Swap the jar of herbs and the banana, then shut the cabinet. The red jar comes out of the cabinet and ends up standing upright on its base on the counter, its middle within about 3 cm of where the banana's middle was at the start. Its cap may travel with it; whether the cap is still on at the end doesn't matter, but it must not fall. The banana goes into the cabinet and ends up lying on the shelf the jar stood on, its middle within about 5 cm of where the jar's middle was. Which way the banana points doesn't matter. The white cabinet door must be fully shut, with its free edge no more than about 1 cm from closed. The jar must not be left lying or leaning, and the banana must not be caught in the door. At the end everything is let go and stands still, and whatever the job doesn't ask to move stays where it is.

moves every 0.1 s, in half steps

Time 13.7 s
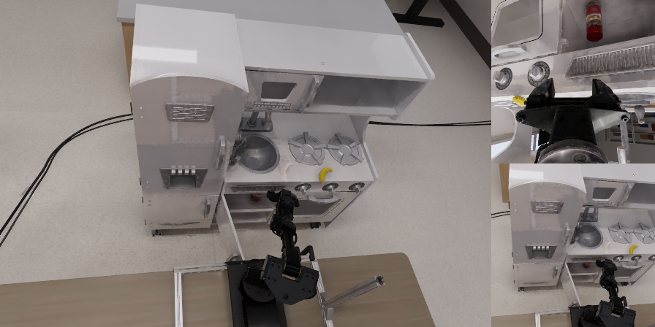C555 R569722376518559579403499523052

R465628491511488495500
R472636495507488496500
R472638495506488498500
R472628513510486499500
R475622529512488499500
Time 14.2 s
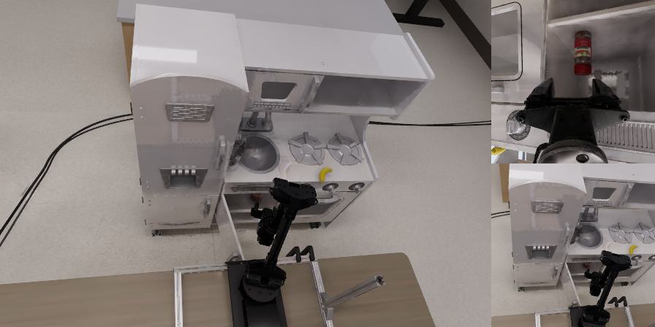C555 R563750378513546588401500515052

R482598550514490498500
R489574561514492498500
R495544569518494499500
R495536567516494498500
R492518541508496500500
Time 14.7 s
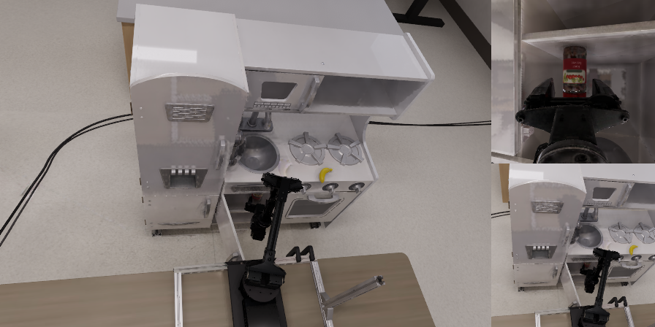C555 R562765392510535593401500511052

R493506514
R495500503
hold
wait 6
R502502516
R506504530
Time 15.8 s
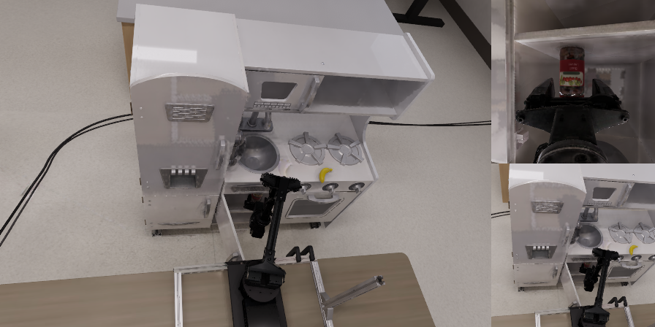C555 R561766395509535593400500510052

R506504538
R506504538
R506502540
R508504537
R506500523502500499478
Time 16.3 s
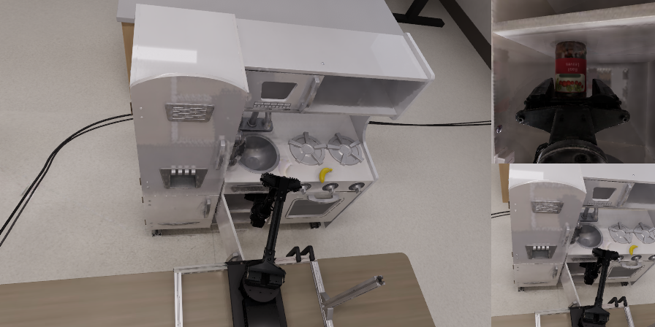C555 R562766404509534594400500509048

R504498507502500499478
R502502499500500500487
R502502499500500500489
R501502498500500500489
R502500499500500500489
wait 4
R500482485
R499462471
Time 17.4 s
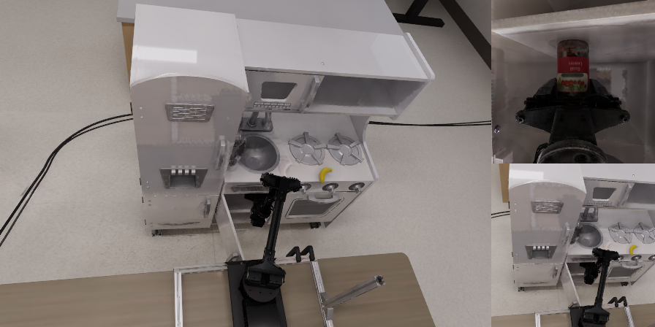C555 R562766404508534594400500509042

R498464430494504500490
R503468406492506500490
R504468389490508501490
R507464384490508501490
R509430413496508501490
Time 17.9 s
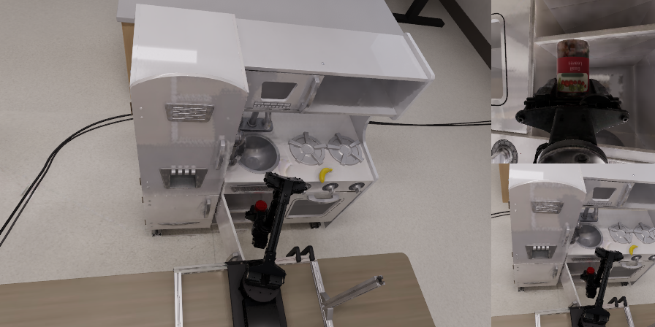C555 R561758378510545589401499512042

R512400441502510499490
R510374477510508497490
R512370489510506497490
R513362501514506496490
R512358499514506496490
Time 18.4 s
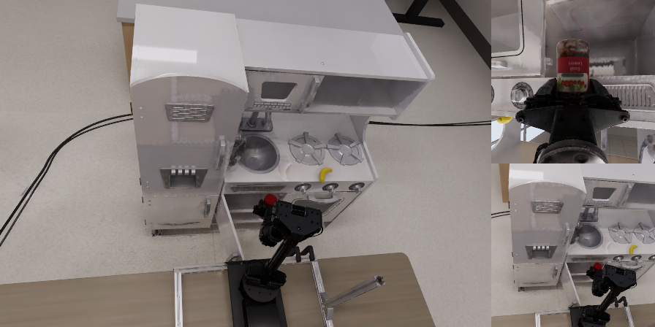C555 R563732373513543589401499515042

R512350499515506496490
R514344498515506496490
R518344514520508497490
R521354526522508496490
R528414551512506497490
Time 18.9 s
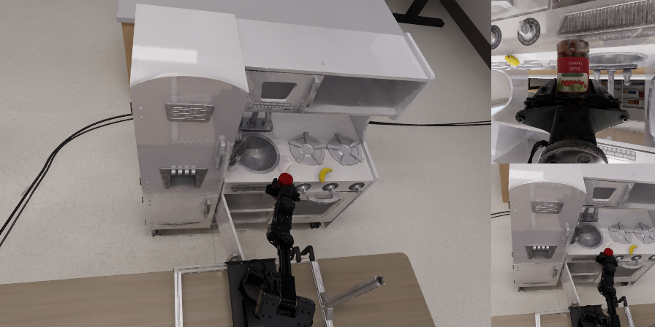C555 R566701376518536592402500519042

R533460572506506498490
R536502584500506500490
R537514588
R531520571
R522522552502504501490
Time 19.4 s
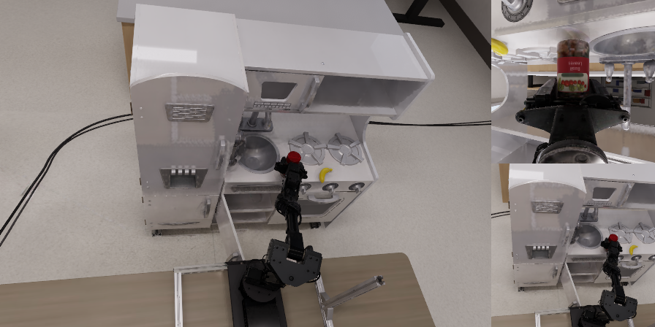C555 R573702395521536591402501522042

R514520529
R508522516
R506520509
R505524505
R504520501
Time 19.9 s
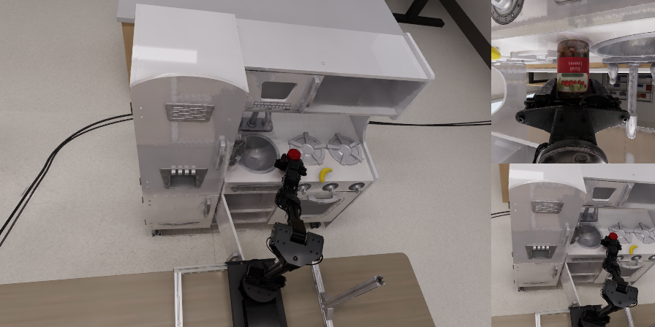C555 R575705399522531593403500523042

R503514497
R503512495
R503512495
R503512495
R501510498
R501510496
R501508498
R501508498
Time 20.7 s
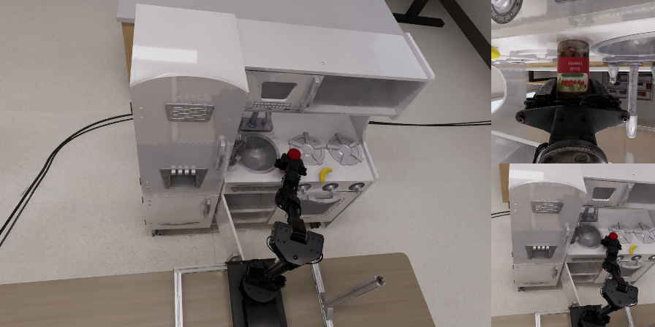C555 R575705399522530593403500523042

R501506498
R499504498
R499504498498500501514
R501504498498500501512
R499504498498500501509
R500476506508500498500
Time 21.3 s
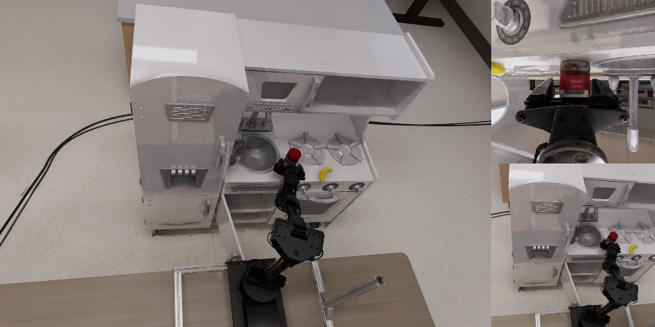C555 R575710398522536591403500523052

R500480506506500498500
R500486506
R499488504
R491492473
R484490446
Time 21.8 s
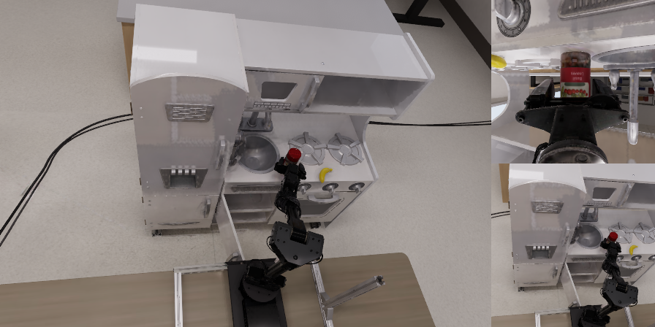C555 R575707396522534591403500524052

R501494425492506502500
R522494418483516505500
R564490442473528509490
R591490470466534513490
R598494502471530514490
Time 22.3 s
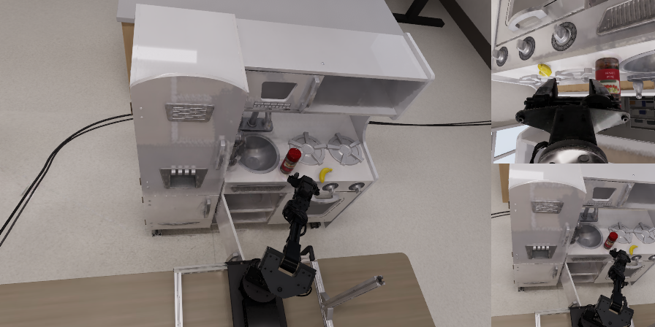C555 R584706382532552579408499538044

R589502518474526513495
R572518537478516512500
R562520550484510508500
R550524551486504508500
R545524548486504508500
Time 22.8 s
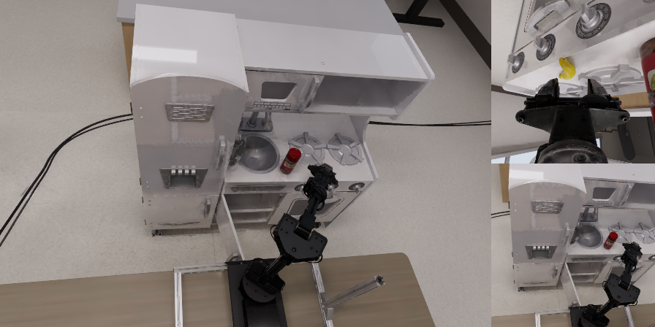C555 R602708393536568564413499550039

R528518528491502504500
R511510510
R504506499
R504506499
R504506499
R502506499
R502502499
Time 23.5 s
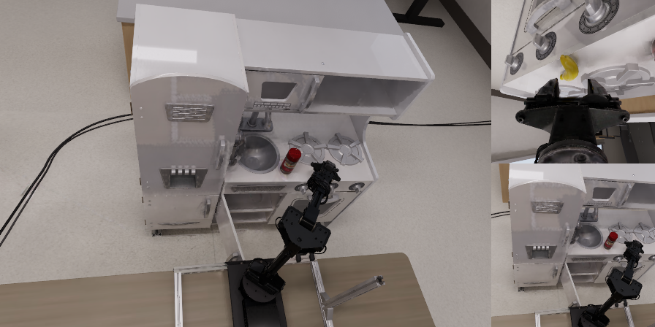C555 R604709395536570562414500550039

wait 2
R505518505
R509532512
R512540515
R513538519
R507522513502500499469
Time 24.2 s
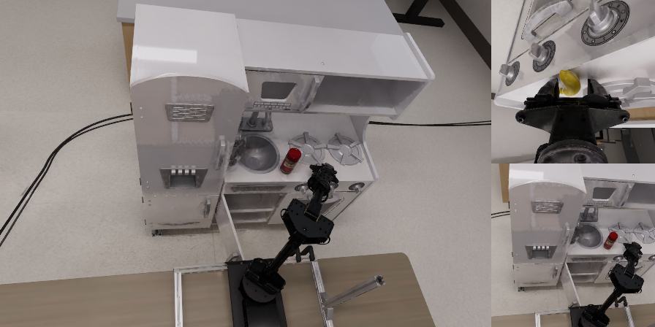C555 R607717398535571561414500551033

R502504506502500499469
R498502501500500500482
R498502501500500500489
R500502500502500499489
R500502500502500499489
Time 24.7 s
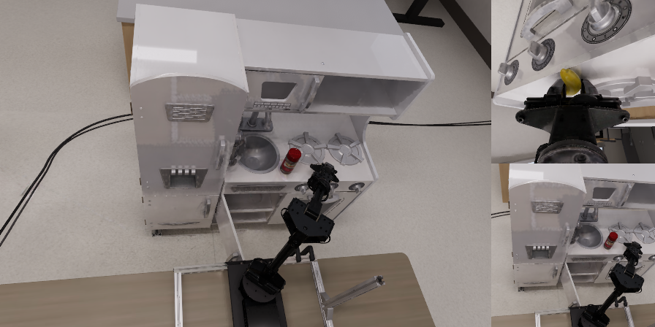C555 R607717399536570561414500551021

hold
hold
hold
hold
hold
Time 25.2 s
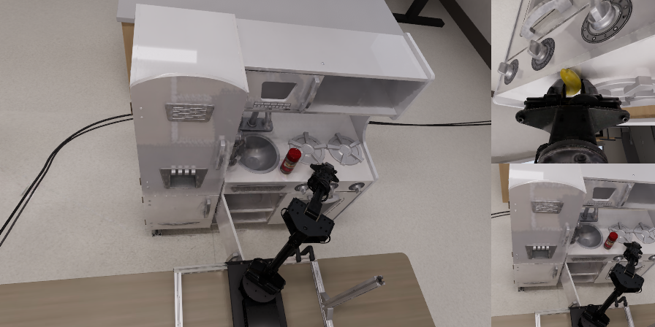C555 R607717399536570562414500551020

hold
R494470491
R487442483
R460444450
R439448425504496499490
R423478408502494499490
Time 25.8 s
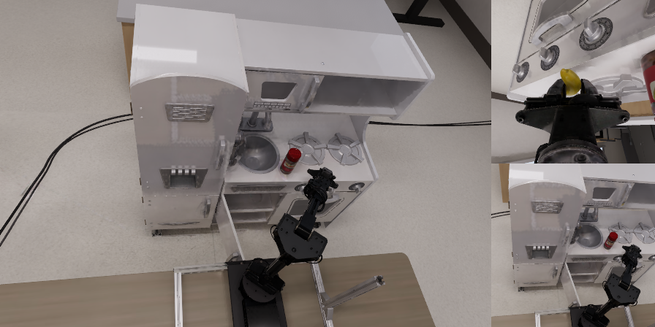C555 R599710387535571561414499551020

R417494410501492498490
R408522425502486499490
R406540440504480499490
R408560464504472499490
R410574480503468497490
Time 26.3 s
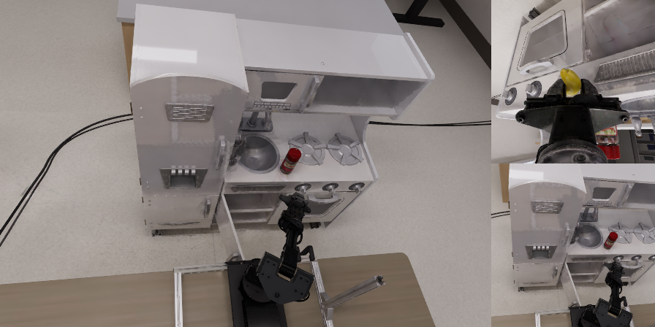C555 R577721371525571566407499537020

R415586491501466498490
R417596492498466501490
R435608502498472501490
R447616512498476501490
R463624518496484501490
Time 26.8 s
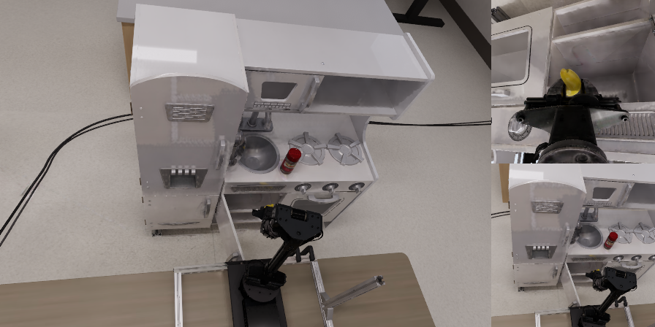C555 R563743372511568572401500516020

R472624526498486501490
R482606550501490502490
R486590566501492502490
R491558587507494502490
R497538594507496502490
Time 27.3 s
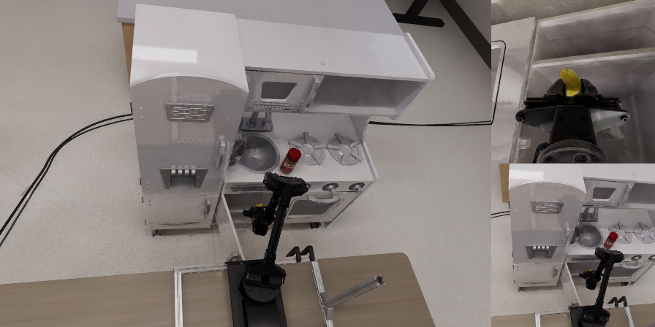C555 R560768386507568573400500509020

R501522599504496501490
R502522597
R499522577
R497526550
R495532530
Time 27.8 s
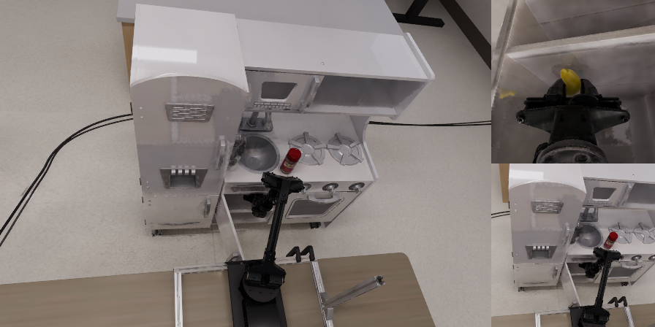C555 R562774402507567574400499509020

R495534522
R495520514
R494504510
R494498508
R493500506
R493500506
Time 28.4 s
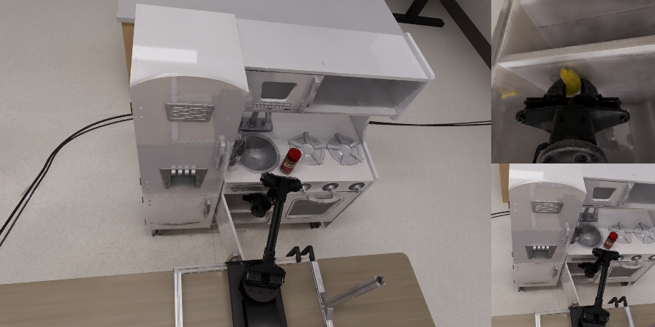C555 R562778404506567574400499509020

R494498508
R495498505
R496500501
hold
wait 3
R501500502502500501514
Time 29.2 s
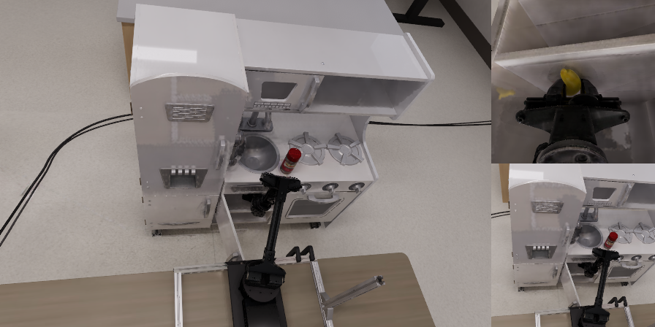C555 R561778405505567574400499508022

R501500502502500501514
R500500500500500500510
hold
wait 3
R500470484
R497440466
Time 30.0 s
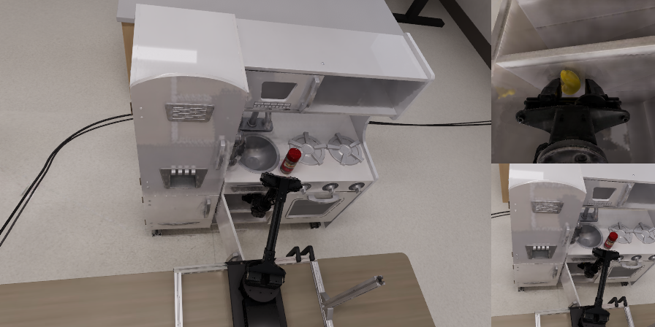C555 R561776402505568573400499508033

R494434427496502499500
R490440399492502500500
R486444384486500502500
R489440387486500502500
R486414415478498502500
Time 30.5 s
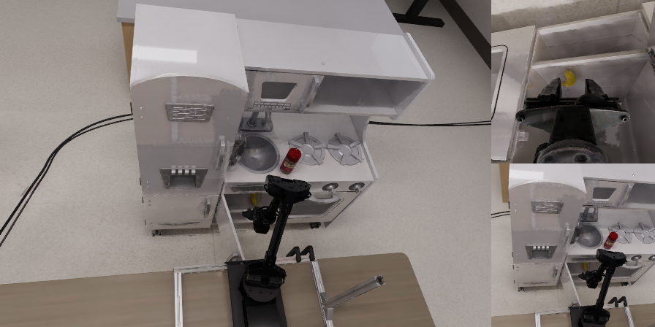C555 R558763379503575566400499507033

R484390440469496502500
R480370464476492502500
R479368466476490502500
R450396459479474499500
R423422456485458498500
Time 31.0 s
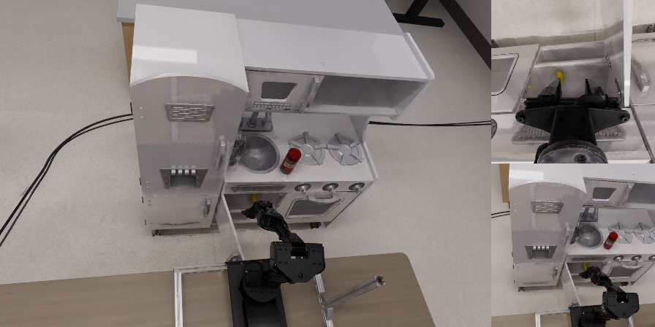C555 R549736364496592539400498493033

R404460446485444498500
R400480449489440497500
R404496448486438495500
R408498449488438495500
R435526465493456496500
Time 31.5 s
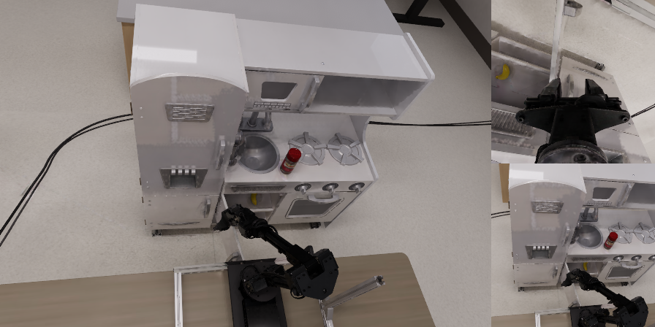C555 R525733351484596523415498447033

R461552475495472497500
R484566488496488499500
R500570492
R505544495
R505518495
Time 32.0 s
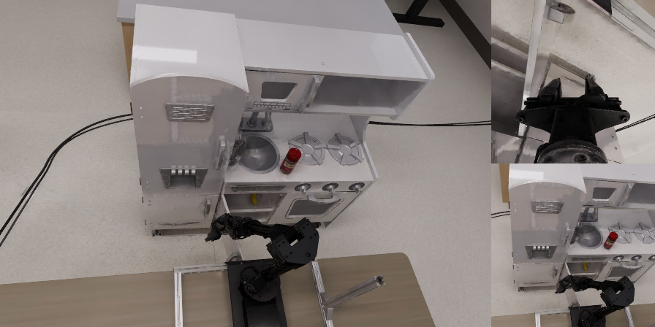C555 R522745349483597519421498439033

hold
hold
R524502506502516501500
R547502513505528503500
R560502516507538504500
R561500519512538507500
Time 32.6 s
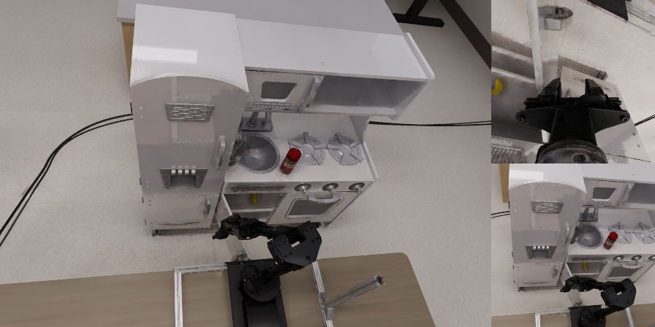C555 R528746350485596523413498451033

R561500519516538506500
R559500520518538506500
R558500526517538504500
R558500533517538504500
R557502543519538503500
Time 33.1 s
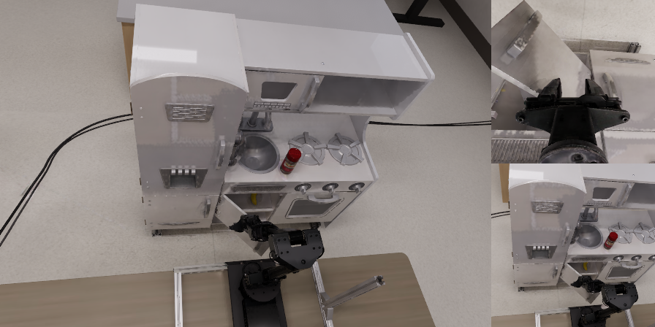C555 R542746358489590542402498480033

R558504547519536501500
R554506556520530499500
R549502568525526500500
R538502567520518499500
R529502563518512499500
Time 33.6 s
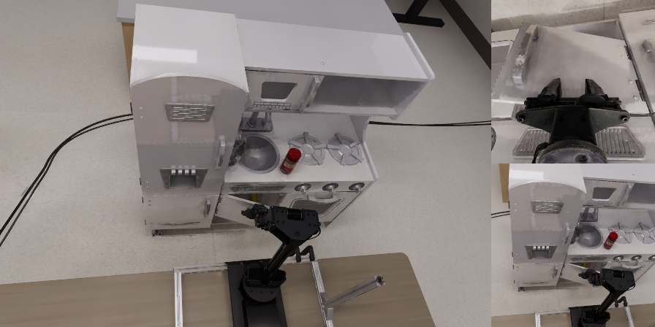C555 R554747373500580560400499502033

R517502551515506500500
R512502540510504499500
R509502533508502500500
R510500537508502500500
R508500523506502498500
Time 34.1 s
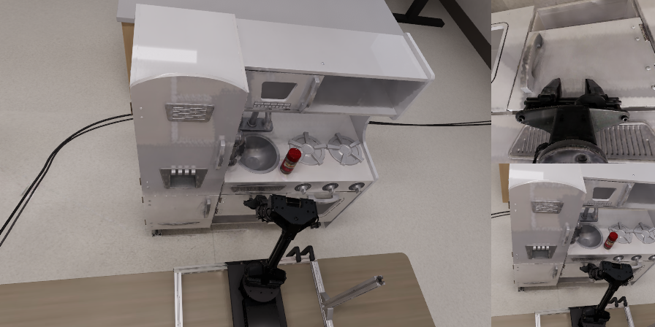C555 R556747382502576565400499504033

R505498511
R504496507
R504496507
R504494507
R504494509
R504496507
R502496506
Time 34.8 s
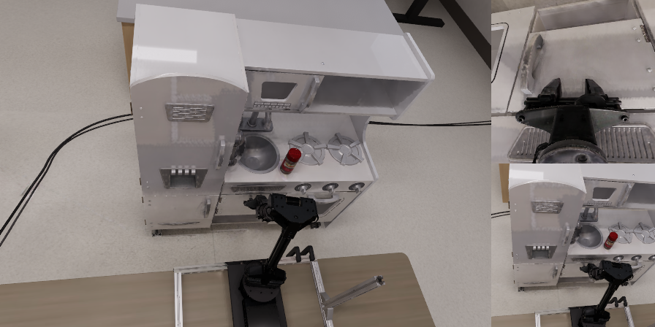C555 R556748382502576565400499503033

R500484484501502502510
R500472461498502501510
R496466443496502501516
R496470435492502502511
R497484457494500500506
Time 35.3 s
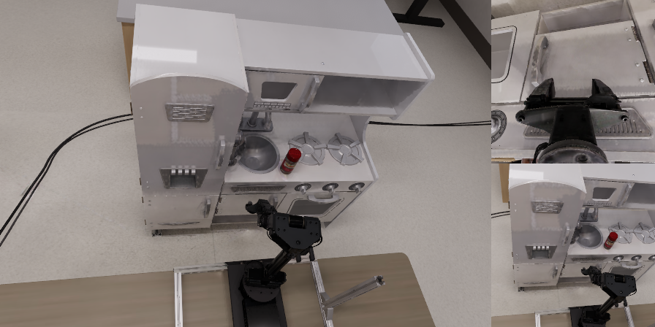C555 R556741374503575566400499506051

R497496480
R497504488
R499506490
R499504490
R497504490
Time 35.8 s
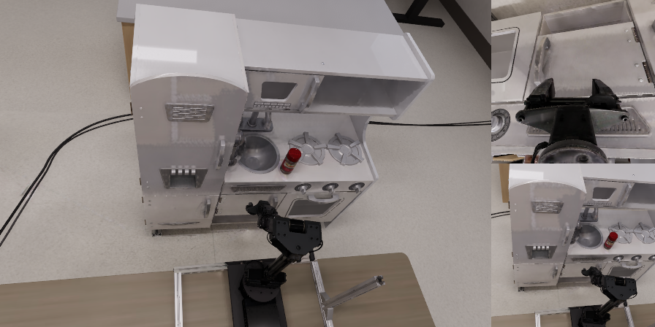C555 R556740373503575566400499506052

R498504492
R498502494
hold
hold
hold
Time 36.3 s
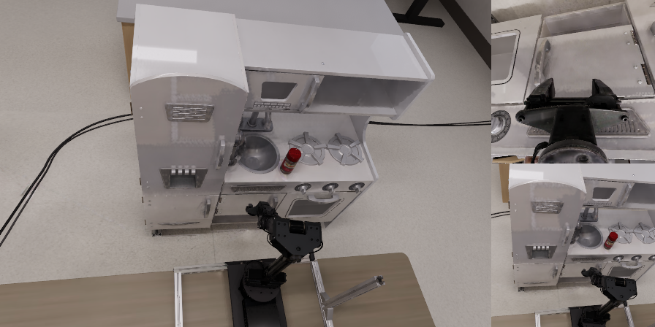C555 R556741372503576565400499506052

hold
hold
hold
hold
hold
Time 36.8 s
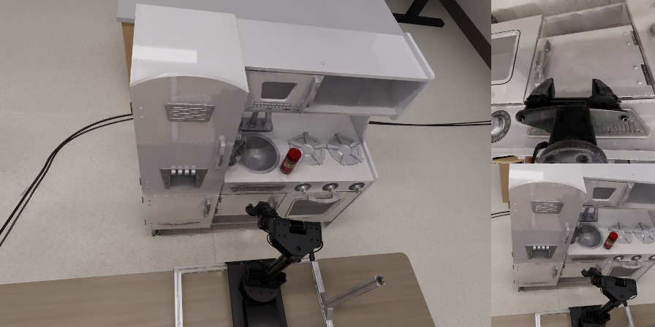C555 R556741372503576565400499506052

hold
hold
hold
hold
hold
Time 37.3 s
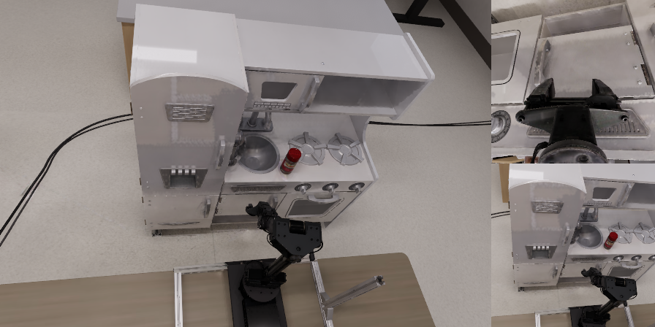C555 R556741372503576565400499506052

done
